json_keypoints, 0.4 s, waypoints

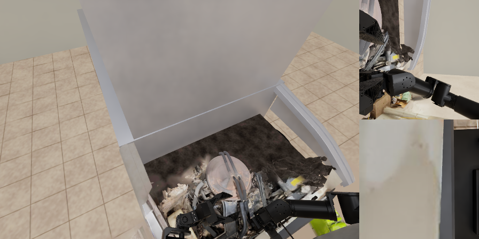R 188 -86 530, -1 -1 -100, 0 100 -1, 47. L 299 72 923, -14 -98 -17, -99 14 0, 59. Camera 243 372 1758, 56 -27 -78, -44 -90 0
{"right": {"points": [188.4, -84.8, 650.2, 187.6, -119.1, 530.4, 187.8, -52.0, 530.0]}, "left": {"points": [315.2, 189.1, 943.8, 259.6, 77.5, 923.0, 338.3, 66.6, 923.0]}}

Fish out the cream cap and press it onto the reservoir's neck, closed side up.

{"right": {"points": [189.3, -83.9, 651.3, 188.7, -118.4, 531.5, 188.8, -51.1, 531.0]}, "left": {"points": [315.2, 189.1, 943.8, 259.2, 77.5, 922.9, 338.7, 66.5, 922.9]}}
